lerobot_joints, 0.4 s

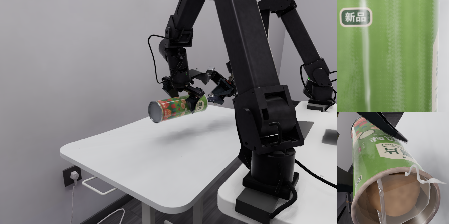R joints 14 118 28 70 -57 33, 307 -78 116, 28 94 -21, 52 -33 -78, 23. L joints -33 117 81 -37 14 69, 347 22 101, 6 -36 -93, -96 22 -15, 69. Camera -77 667 326, 58 -76 -30, -80 -60 0
{"right_j1.pos": 14.0, "right_j2.pos": 118.2, "right_j3.pos": 27.9, "right_j4.pos": 69.9, "right_j5.pos": -57.5, "right_j6.pos": 32.7, "right_grip.pos": 26, "left_j1.pos": -33.2, "left_j2.pos": 116.9, "left_j3.pos": 81.5, "left_j4.pos": -36.6, "left_j5.pos": 13.8, "left_j6.pos": 69.1, "left_grip.pos": 78}

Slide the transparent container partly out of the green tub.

{"right_j1.pos": 17.2, "right_j2.pos": 120.7, "right_j3.pos": 30.5, "right_j4.pos": 71.6, "right_j5.pos": -53.3, "right_j6.pos": 35.3, "right_grip.pos": 22, "left_j1.pos": -33.2, "left_j2.pos": 116.8, "left_j3.pos": 81.5, "left_j4.pos": -36.7, "left_j5.pos": 13.8, "left_j6.pos": 69.1, "left_grip.pos": 64}
